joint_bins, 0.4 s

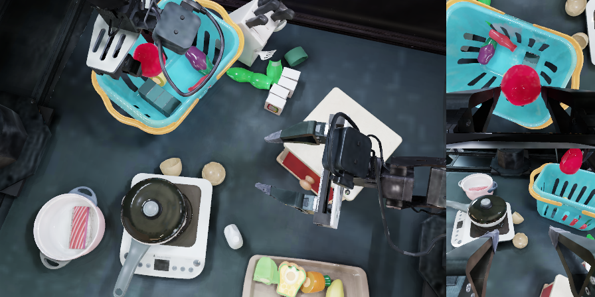R joints -11 -19 51 -42 -14 35, 37 -56 202, 0 93 -38, 100 2 5, 62. L joints 28 -8 16 2 73 31, 165 172 192, 9 -11 -99, -99 8 -10, 51. Camera -102 -25 706, 27 7 -96, 24 -97 0

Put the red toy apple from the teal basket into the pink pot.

128 128 128 128 128 128 255 106 111 147 129 130 129 40
